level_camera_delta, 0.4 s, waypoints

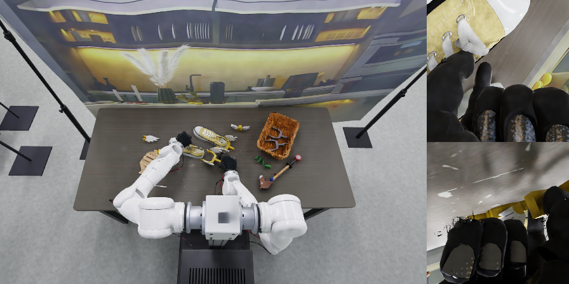R 45 1303 564, -77 51 38, -45 -1 -89, 9, tips 14 -148 196, 10 -158 188, 2 -128 109, 15 -127 98, 24 -125 89. L -163 1299 679, -7 99 15, 33 -12 94, 10, tips -6 152 185, -1 160 180, -18 123 105, -6 123 92, 0 126 80. Camera 1347, 1 88 47, 100 -2 0

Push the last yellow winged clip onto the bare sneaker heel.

R492513502500500501491t500500500i500500500 L500505497498499500501t500500500i500501501
